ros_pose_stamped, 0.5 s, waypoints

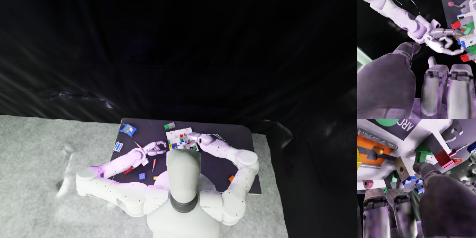R 475 -6 83, -13 48 -87, -95 -30 -2, 29, tips -40 -76 199, -36 -110 197, -18 -75 99, 1 -78 91, 19 -87 80. L 363 141 196, -6 -98 -16, 95 0 -32, 29, tips -44 77 197, -42 114 197, -17 75 101, 3 76 93, 21 82 84. Camera -86 36 1324, 53 2 -85, 8 -100 2
right_pose: {position: {x: 0.4748, y: -0.0064, z: 0.0830}, orientation: {x: -0.780, y: 0.570, z: 0.202, w: 0.160}}
right_gripper: {position: 0.0288}
right_thumb: {thumb_x: -0.0398, thumb_y: -0.0757, thumb_z: 0.1992}
right_index: {index_x: -0.0356, index_y: -0.1105, index_z: 0.1972}
right_middle: {middle_x: -0.0176, middle_y: -0.0747, middle_z: 0.0989}
right_ring: {ring_x: 0.0011, ring_y: -0.0783, ring_z: 0.0905}
right_little: {little_x: 0.0193, little_y: -0.0868, little_z: 0.0801}
left_pose: {position: {x: 0.3634, y: 0.1409, z: 0.1963}, orientation: {x: 0.462, y: 0.608, z: -0.537, w: 0.360}}
left_gripper: {position: 0.0292}
left_thumb: {thumb_x: -0.0436, thumb_y: 0.0770, thumb_z: 0.1970}
left_index: {index_x: -0.0420, index_y: 0.1140, index_z: 0.1973}
left_middle: {middle_x: -0.0166, middle_y: 0.0748, middle_z: 0.1008}
left_ring: {ring_x: 0.0028, ring_y: 0.0755, ring_z: 0.0927}
left_little: {little_x: 0.0206, little_y: 0.0825, little_z: 0.0841}

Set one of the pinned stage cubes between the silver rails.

right_pose: {position: {x: 0.4772, y: -0.0128, z: 0.0948}, orientation: {x: -0.779, y: 0.572, z: 0.202, w: 0.162}}
right_gripper: {position: 0.0317}
right_thumb: {thumb_x: -0.0397, thumb_y: -0.0759, thumb_z: 0.1991}
right_index: {index_x: -0.0355, index_y: -0.1102, index_z: 0.1971}
left_pose: {position: {x: 0.3636, y: 0.1410, z: 0.1962}, orientation: {x: 0.462, y: 0.607, z: -0.536, w: 0.361}}
left_gripper: {position: 0.0310}
left_thumb: {thumb_x: -0.0434, thumb_y: 0.0775, thumb_z: 0.1968}
left_index: {index_x: -0.0417, index_y: 0.1132, index_z: 0.1970}
